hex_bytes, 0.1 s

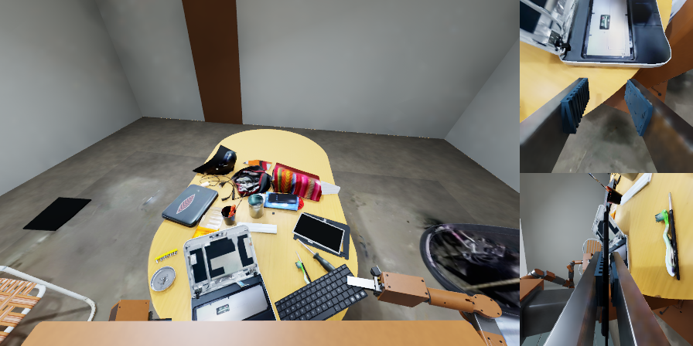R 291 602 215, -91 29 29, 34 93 11, 5. L -293 750 125, 60 77 22, 34 0 -94, 38. Base. Camera 820, 1 63 78, 100 -1 0

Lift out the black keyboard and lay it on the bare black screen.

9EF8F18177A4967849FFF800800800800800800917800800800
